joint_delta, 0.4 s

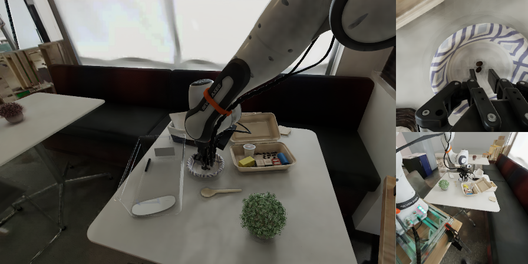R joints 8 49 -8 -98 12 147 -21, 655 -2 25, 0 0 -100, -21 98 0, 26. Camera 281 454 580, 55 -62 -56, -78 -63 -6

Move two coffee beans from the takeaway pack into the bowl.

R495495504497494498503501
